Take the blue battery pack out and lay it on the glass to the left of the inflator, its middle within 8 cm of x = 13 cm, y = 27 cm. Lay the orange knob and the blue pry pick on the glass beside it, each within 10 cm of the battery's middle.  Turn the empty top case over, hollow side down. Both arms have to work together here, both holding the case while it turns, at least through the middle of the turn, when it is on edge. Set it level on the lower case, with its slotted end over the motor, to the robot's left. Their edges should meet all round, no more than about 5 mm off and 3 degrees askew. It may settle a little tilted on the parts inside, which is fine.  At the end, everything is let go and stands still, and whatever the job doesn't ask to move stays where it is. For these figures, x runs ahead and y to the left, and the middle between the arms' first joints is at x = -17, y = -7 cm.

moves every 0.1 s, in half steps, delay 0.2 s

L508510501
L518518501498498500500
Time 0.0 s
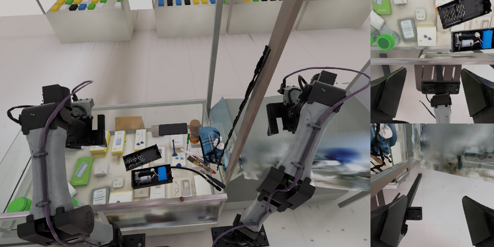C551 R586642357494587549600502508087 L419644342493590544599502510087

L536538501498496500495
L552544500500494500495
L542530499504492502500
L540526503508488503495
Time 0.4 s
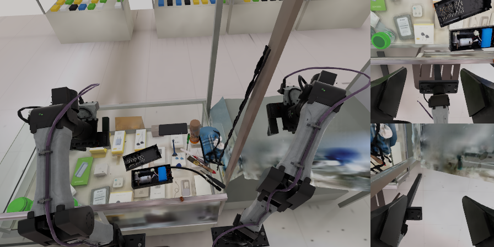C551 R586642357494587549600502508087 L424651342496592539600501509083

L544532508508486503495
L554546504506486502500
L538530505506488502500
L536528507508486503494
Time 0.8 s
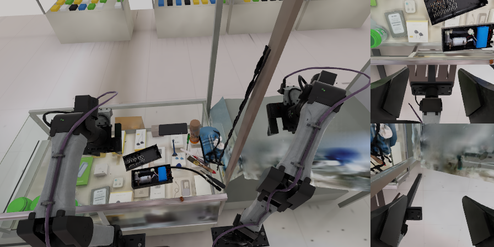C551 R586642357494587549600502508087 L433659342495593537599502510078

L539530509508484503494
L554546504506486502500
L538532505506486500500
L536532507506486500495
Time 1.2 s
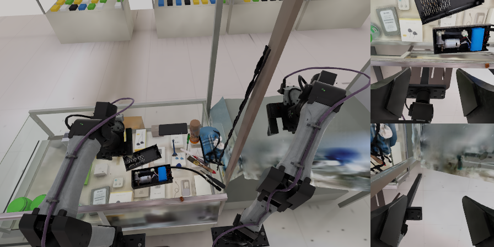C551 R586642357494587549600502508087 L441667342493594535599503513072

L541534511508484501495
L556550507504486502500
L540538505504488502500
L537542511502486502494
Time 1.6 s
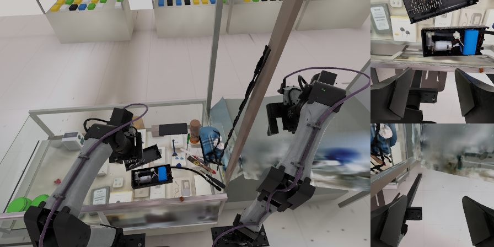C551 R586642357494587549600502508087 L449674342492594534599502516068

L541550513502486502494
L555564509498486502500
L540550505498488502500
L537548509500486502495
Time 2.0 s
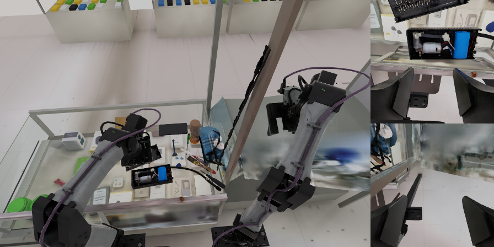C551 R586642357494587549600502508087 L457682342491594533598503519062

L539548511502486502495
L548556508500488502500
L538552503498490504500
L528542504500490504500
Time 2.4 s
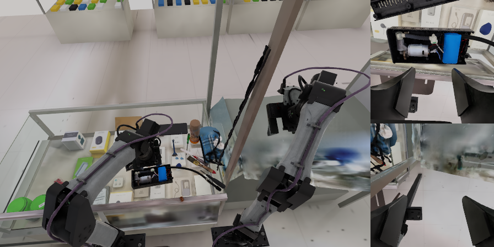C551 R586642357494587549600502508087 L465690343490595531597502523058

L522534506502490502500
L518534503502492504500
L514532501500492504500
L510528499500494504500
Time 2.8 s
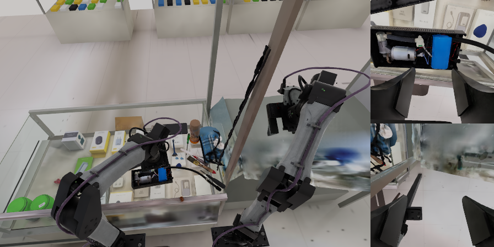C551 R586642357494587549600502508087 L470695344490595530597502526058

L506524498500494504500
L502518498500496506500
L500520498498496506500
L500522498498496506500
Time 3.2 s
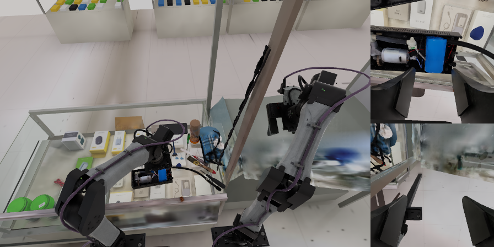C551 R586642357494587549600502508087 L472698344490595530596501528058

L502524496498498506500
L500520494498498506500
L497516494500498506500
L495512494500498506500
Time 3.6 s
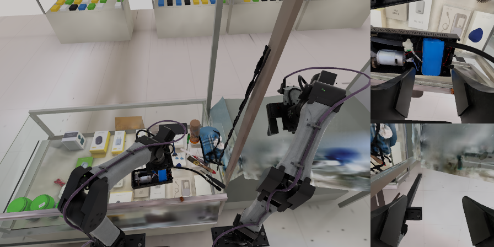C551 R586642357494587549600502508087 L474700344490595530596501528058

L493510493499498508500
L494508496498498506500
L492508495498498506500
L492508495498500506500
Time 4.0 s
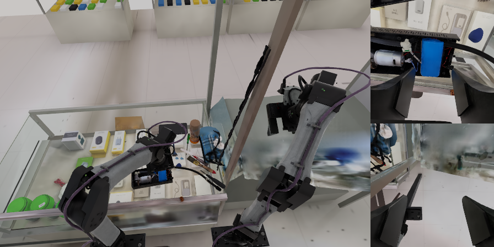C551 R586642357494587549600502508087 L474701344490595530596501528058

L494506496
L497504494
L497504494
L497502494
